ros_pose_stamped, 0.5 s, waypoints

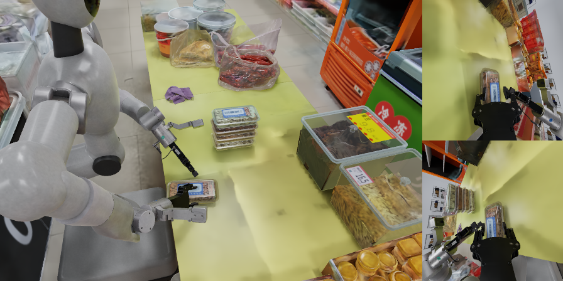R 304 -286 76, 68 52 -52, -10 -64 -76, 51. L 326 -186 79, 49 -70 -52, -10 -63 77, 51. Camera 242 -848 887, 16 70 -70, 98 -22 0
right_pose: {position: {x: 0.3036, y: -0.2860, z: 0.0756}, orientation: {x: -0.850, y: 0.196, z: -0.310, w: 0.377}}
right_gripper: {position: 0.0508}
left_pose: {position: {x: 0.3258, y: -0.1859, z: 0.0789}, orientation: {x: 0.869, y: 0.063, z: 0.249, w: 0.423}}
left_gripper: {position: 0.0505}

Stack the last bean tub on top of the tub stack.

right_pose: {position: {x: 0.3050, y: -0.2796, z: 0.0392}, orientation: {x: -0.849, y: 0.198, z: -0.310, w: 0.379}}
right_gripper: {position: 0.0492}
left_pose: {position: {x: 0.3241, y: -0.1902, z: 0.0392}, orientation: {x: 0.871, y: 0.064, z: 0.247, w: 0.419}}
left_gripper: {position: 0.0488}
